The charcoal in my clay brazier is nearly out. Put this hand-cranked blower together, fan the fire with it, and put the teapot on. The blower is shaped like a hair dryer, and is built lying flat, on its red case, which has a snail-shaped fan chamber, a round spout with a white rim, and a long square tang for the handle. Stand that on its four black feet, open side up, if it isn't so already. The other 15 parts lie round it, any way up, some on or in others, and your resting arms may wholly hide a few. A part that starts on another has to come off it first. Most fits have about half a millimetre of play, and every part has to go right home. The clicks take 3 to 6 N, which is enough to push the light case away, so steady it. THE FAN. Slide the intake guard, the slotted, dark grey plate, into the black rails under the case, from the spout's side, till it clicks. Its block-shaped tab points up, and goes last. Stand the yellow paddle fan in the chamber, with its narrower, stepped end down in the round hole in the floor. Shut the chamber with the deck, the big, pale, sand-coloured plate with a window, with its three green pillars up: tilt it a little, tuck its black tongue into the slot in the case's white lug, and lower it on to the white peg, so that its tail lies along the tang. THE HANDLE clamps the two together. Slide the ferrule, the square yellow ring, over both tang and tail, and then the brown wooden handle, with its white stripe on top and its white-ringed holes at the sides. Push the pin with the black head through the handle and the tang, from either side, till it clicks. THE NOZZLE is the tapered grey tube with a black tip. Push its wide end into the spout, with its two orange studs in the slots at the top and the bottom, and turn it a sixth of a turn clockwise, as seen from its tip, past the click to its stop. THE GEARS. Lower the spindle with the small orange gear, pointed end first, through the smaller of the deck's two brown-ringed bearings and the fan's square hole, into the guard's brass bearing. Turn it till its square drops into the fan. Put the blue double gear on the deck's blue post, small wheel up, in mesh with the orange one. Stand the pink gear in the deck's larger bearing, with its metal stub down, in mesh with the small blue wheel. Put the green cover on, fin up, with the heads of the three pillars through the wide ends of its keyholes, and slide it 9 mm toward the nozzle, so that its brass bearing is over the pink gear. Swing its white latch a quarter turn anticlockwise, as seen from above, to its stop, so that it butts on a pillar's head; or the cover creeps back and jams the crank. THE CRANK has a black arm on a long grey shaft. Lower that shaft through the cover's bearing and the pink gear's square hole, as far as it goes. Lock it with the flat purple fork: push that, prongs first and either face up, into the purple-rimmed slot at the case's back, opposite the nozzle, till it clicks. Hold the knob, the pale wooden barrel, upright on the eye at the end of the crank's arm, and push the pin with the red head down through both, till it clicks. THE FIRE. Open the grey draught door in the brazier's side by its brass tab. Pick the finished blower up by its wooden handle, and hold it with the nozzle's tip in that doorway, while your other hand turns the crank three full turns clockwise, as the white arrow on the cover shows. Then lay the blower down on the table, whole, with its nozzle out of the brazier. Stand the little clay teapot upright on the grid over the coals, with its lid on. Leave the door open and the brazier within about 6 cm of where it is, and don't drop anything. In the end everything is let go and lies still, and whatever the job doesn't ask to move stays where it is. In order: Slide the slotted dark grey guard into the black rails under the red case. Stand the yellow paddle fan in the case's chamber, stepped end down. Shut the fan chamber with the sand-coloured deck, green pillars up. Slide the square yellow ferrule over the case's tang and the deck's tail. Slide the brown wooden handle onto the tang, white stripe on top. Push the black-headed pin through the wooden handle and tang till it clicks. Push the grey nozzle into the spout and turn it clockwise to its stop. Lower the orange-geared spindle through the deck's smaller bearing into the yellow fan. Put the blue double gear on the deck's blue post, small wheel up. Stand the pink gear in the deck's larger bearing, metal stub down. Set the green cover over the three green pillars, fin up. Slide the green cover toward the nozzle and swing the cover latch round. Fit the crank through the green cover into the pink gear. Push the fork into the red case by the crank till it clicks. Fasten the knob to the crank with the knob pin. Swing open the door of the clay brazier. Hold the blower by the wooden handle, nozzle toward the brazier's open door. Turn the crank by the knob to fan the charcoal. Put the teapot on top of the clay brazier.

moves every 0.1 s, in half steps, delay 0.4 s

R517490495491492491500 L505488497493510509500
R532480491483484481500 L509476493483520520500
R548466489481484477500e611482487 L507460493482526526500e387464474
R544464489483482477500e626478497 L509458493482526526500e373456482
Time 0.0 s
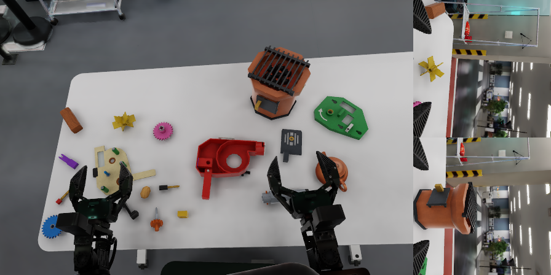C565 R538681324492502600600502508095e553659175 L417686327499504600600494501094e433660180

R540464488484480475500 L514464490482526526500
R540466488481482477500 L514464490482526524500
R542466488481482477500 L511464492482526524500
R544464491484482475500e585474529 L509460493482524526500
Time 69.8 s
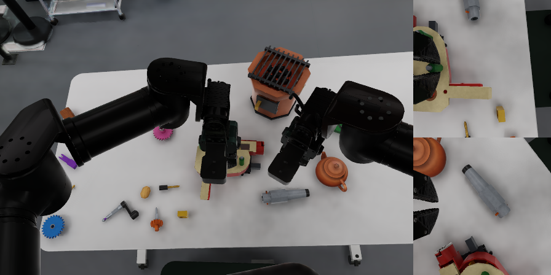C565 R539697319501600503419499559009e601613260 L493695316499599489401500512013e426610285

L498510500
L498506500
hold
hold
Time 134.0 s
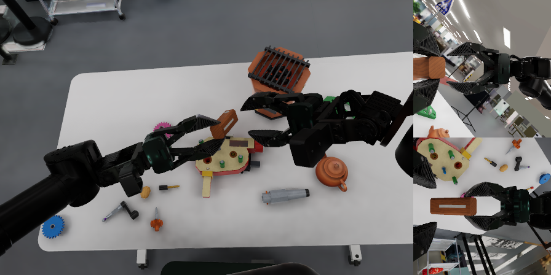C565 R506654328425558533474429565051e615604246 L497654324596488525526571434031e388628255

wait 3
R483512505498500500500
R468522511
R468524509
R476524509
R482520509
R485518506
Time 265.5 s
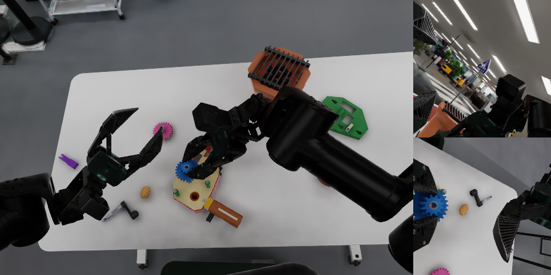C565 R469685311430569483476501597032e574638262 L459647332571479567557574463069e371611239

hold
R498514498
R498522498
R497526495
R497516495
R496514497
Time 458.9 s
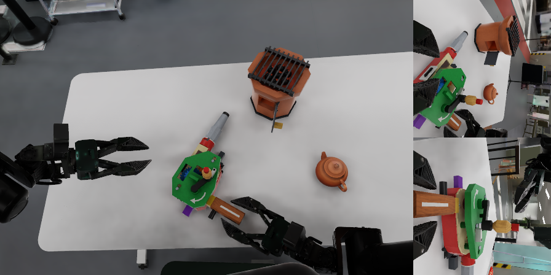C565 R492709292417521552553500584048e597634250 L449681322589541519522496403033e372607243

R500502500500500498460
R500502500500500498460
R500500500500500500460
R502500500500500500469
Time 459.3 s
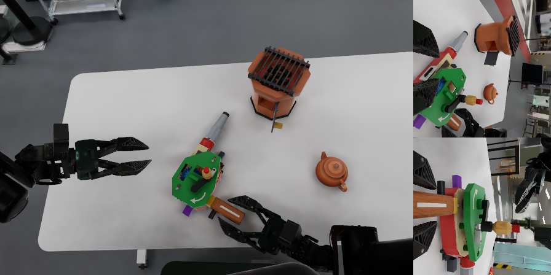C565 R490709293417521552553500585048e596635250 L449681322589541519522496403033e372607243

R500500500500500500469
R500500498500500500469
hold
hold
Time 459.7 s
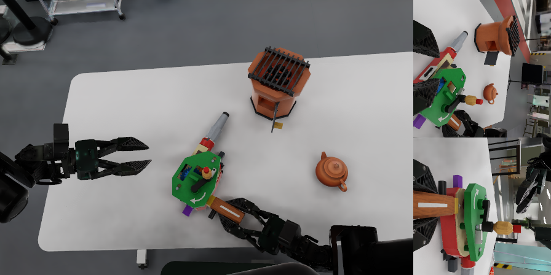C565 R490710293417521552553500584032e596634251 L449681322589541519522496403033e372607243

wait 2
R498490502495500493490
R495480503492500487490
R491464507487500480490
R489456508484500473490
R484448512482498471490
R482446513483498469490
R479446515483498469490
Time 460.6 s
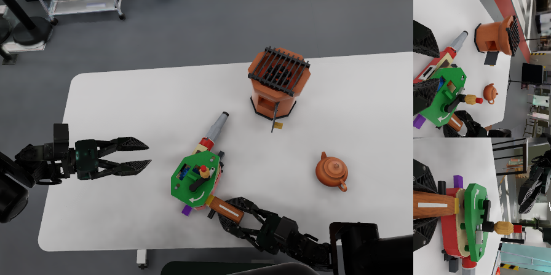C565 R490707293420532551554501584032e599626253 L449681322589541519522496403033e372607243

R475446518483498469490
R468448521483498469490
R466450523483498467490
R464448525485498467490
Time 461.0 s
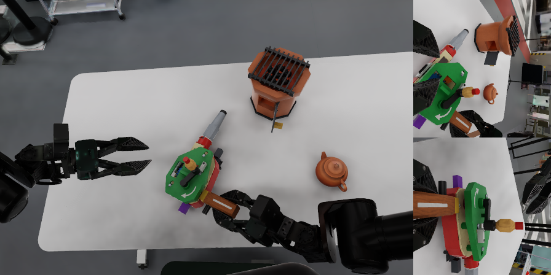C565 R487699295430556544554501584032e599610262 L449681322589541519522496403033e372607243

R462446526485498469490
R459440532485498469490
R456432536485498469490
R451428541484498471490
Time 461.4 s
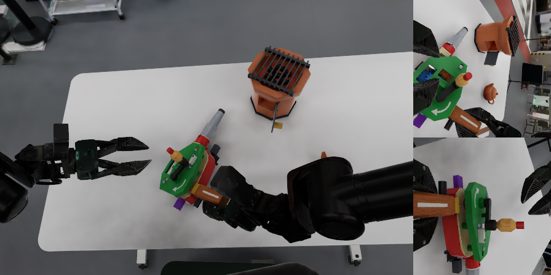C565 R482691298446577534555501584032e588594272 L449681322589541519522496403033e372607243

R449428545486498472490
R479432531493502481490e431458501
R510434514498506490490e495476495
R544458489495506491490
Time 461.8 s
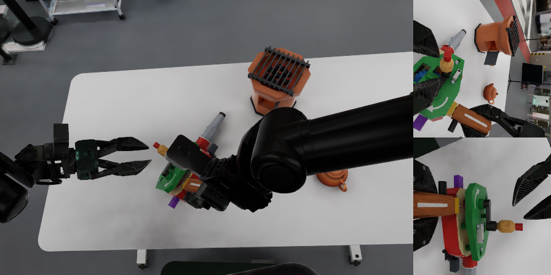C565 R476682300467592519554502584032e570579279 L449681322589541519522496403033e372607243

R554472476494504489490
R541482484495502491490
R536486487497500493490
R536486487499500496490e525498496
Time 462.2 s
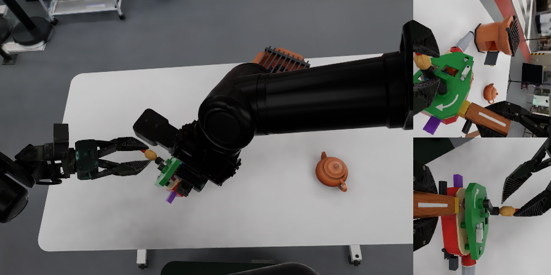C565 R478672301479597513555501583032e560571280 L449681322589541519522496403034e372607243

R536488487499500494490e525500496
R524488490499500496490
R509490491
R512490504500500500490
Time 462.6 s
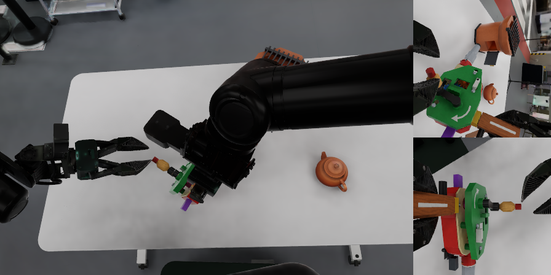C565 R487670296485598510555500583032e564568278 L449681322589541519522496403034e372607243

R512490512
R512490512500500500490
R510492512
R510492512500500498490
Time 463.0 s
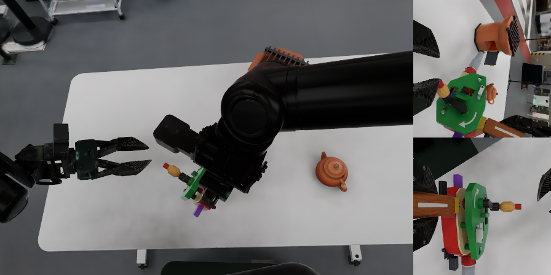C565 R491669294487599508555500583032e567568278 L449681322589541519522496403034e372607243

R512492512
R508492511e510510500
R503494507e510512502
R497494506
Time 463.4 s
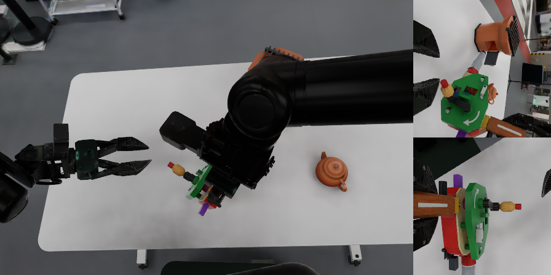C565 R494668295488599507555501584032e568568277 L449681322589541519522496403034e372607243

R493494503
R495494505
R495494505
R495494505
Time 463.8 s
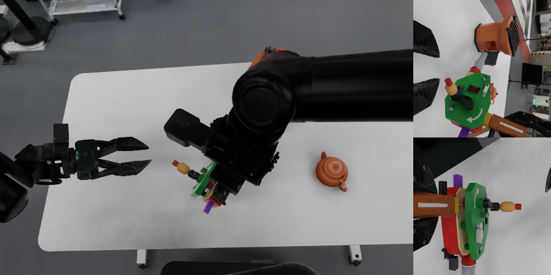C565 R496668296489599507554500584032e569569277 L449681322589541519522496403034e372607243

R497496504
hold
hold
hold
L504492501511508508512
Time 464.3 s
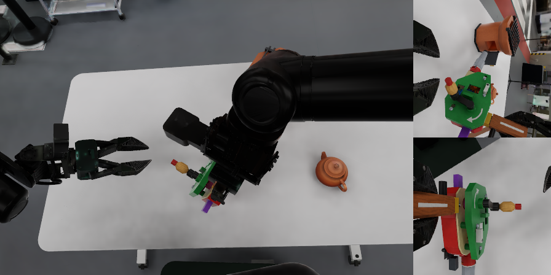C565 R496668296489599507555500584032e569569277 L449681322589541519522496403034e372607243

L508482501520518515512
L514470504526522518510
L512470504525522520500
L512470504523522520500
L511470506524522518500
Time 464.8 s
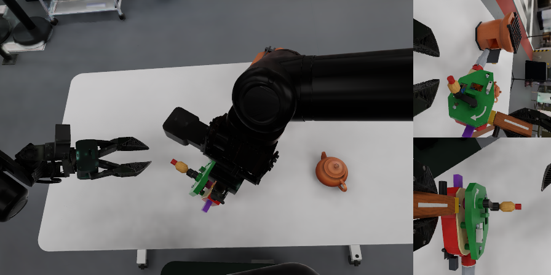C565 R495668296489599507555500584032e569569277 L450681322588545516516503401042e372606243

L512470504526522518500
L512472502526522518500
L514470502524522518500
L512472504523522520500
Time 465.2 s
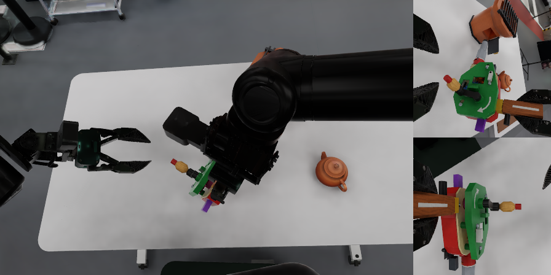C565 R495667296489599507555500584032e569569277 L451676323583555511498521402045e371603244

L512472504523524520500
L514472502523524520500
L516472502526524518500
L516472500526524518500
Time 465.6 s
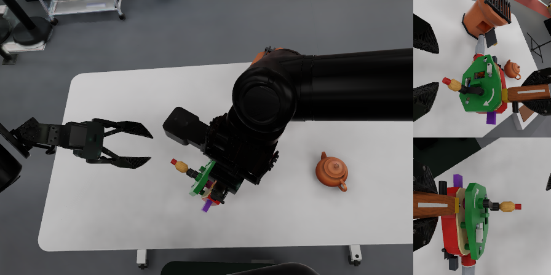C565 R495667296489599507555500584032e570569277 L453672323575565508479536409045e371600245

L514472500523522520500
L514472500523522520500
L516472502526524518500
L514472500524524518500
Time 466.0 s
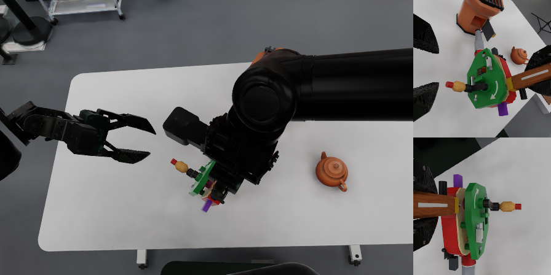C565 R495667296489599507555500584032e570569277 L455667324566574508459546421045e372598246

L510482500515514510500
L508490499506506503500
hold
hold
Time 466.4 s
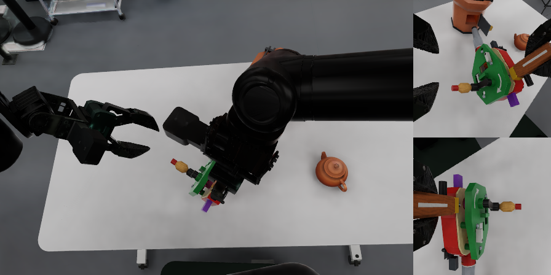C565 R495667296489599507555500584032e570569277 L456663324557582512441550437045e372595248

hold
hold
R510498512
R519494523504502499490
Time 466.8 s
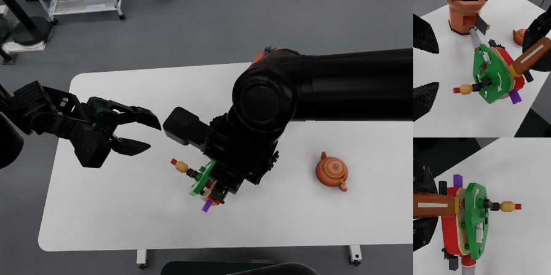C565 R495667296489599507555500584032e570569277 L457661324556582512438551440046e373595248

R522496530 L510516500
R518500525 L522532499
R519502523 L531544495
R517502521 L530546492
R510502512 L517530495
R508502511 L515526496
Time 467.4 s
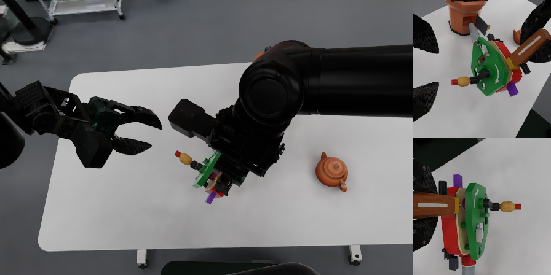C565 R499667302489599510555498583032e571569277 L459663325556582513438552441046e373595249

R508502511 L516528498
R510502514 L517530497
R505502505 L509520497
L508516499
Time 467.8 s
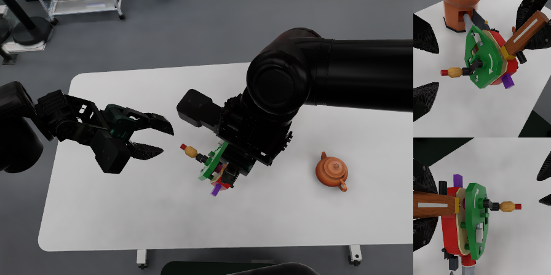C565 R501667305489599509555498583032e572570277 L464669325556582513438552441046e375597252

L508516499
L508518499
L508518499
L508518499
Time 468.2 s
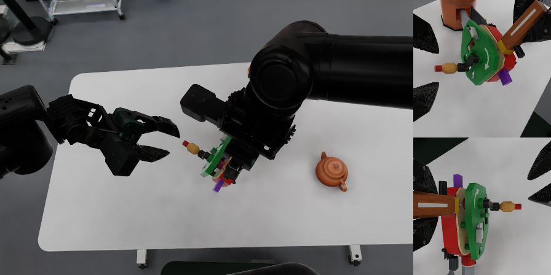C565 R503667307489599510556498583032e573570277 L466673324556582512438551441046e376598254

L506518499
L502514498
L500510500
L498506500
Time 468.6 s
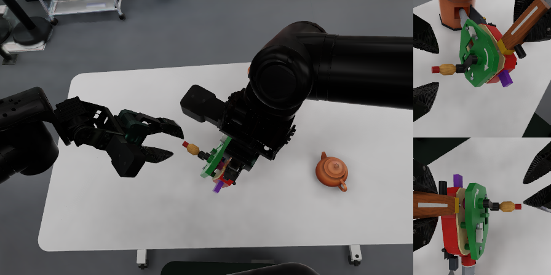C565 R503667307489599509556498583032e573570277 L468675324556582512438551441046e377598255

L498504500
L498504500
L498504500
hold
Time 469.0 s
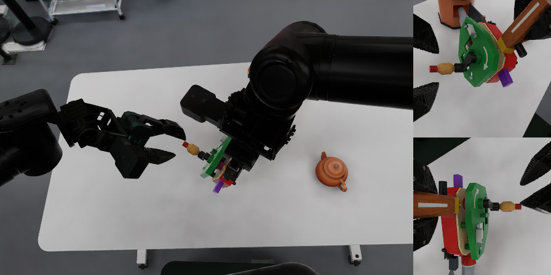C565 R503667307489599509556498583032e573570277 L469677324556582512438551441046e377599256

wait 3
L511520506
L521534509498498500500
L522536503
L518528503
L516524502
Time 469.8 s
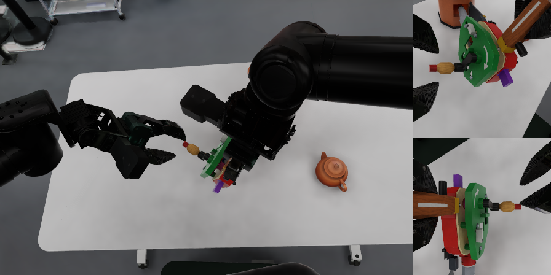C565 R503667307489599509556498583032e573570277 L469678325556582513439552440046e378599256

L514520502
L510516502
L510514502
L506508501
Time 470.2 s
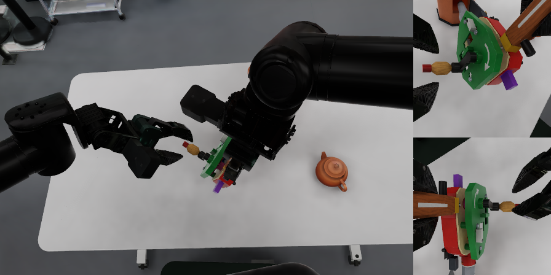C565 R503667307489599509556498583032e573570277 L473684326556582512439551439046e381601260

L506508501
L508510503
L510512500
L506508499
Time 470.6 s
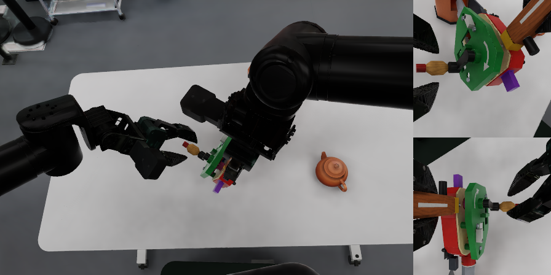C565 R503667307489599509556498583032e573570277 L475687326556582512439551439046e382603261

L502504500
L502500502500500502460
L502500500500500500460
L502498498500502500462
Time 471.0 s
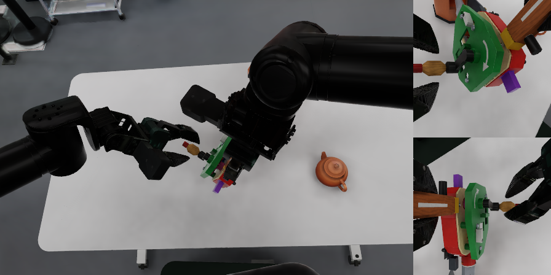C565 R503667307489599509556498583032e573570277 L476689326556582512439551439046e383603262

L502498498500502500478
L500500500500500500478
L500500500500500500478
hold
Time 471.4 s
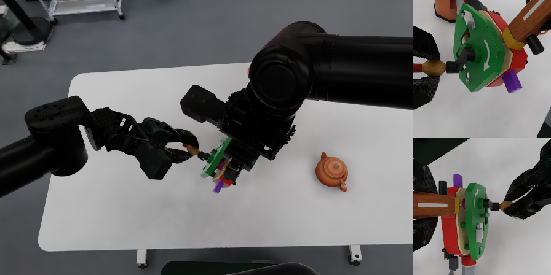C565 R503667307489599509555498583032e573570277 L476689326556582512439551439023e383603263

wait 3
L516492517
L529486535
L537468536
L536456528
L530444513
L528440502
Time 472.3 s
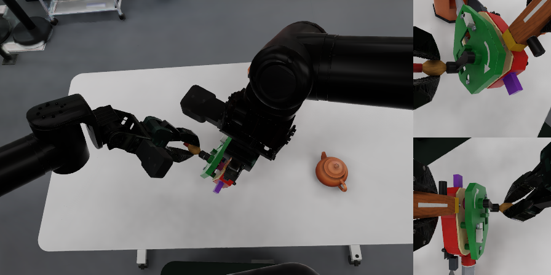C565 R503667307489599509555498583032e573570277 L479688329555582512438550439023e385603264

L519438485
L510442473
L498450461
L491458454
